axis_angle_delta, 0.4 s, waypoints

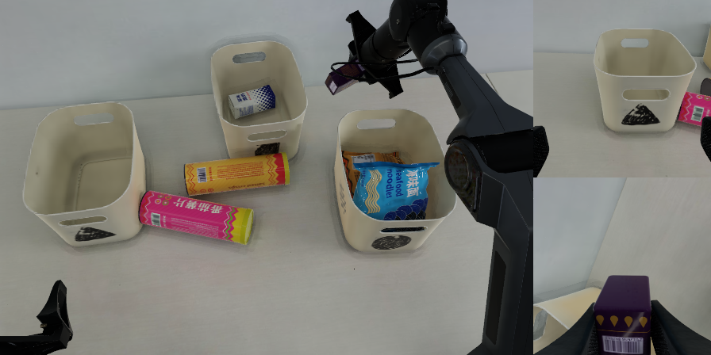R 568 -262 197, 54 7 -84, -76 -40 -52, 34. L 181 304 191, 96 2 -29, 4 -100 7, 105. Camera -37 -4 728, 57 -7 -82, -12 -99 0

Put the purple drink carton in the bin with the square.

right position: 3.1 14.5 0.9; rotation: -0.15 -0.69 0.71 14.6; gripper: 0.0
left position: 0.0 0.0 0.0
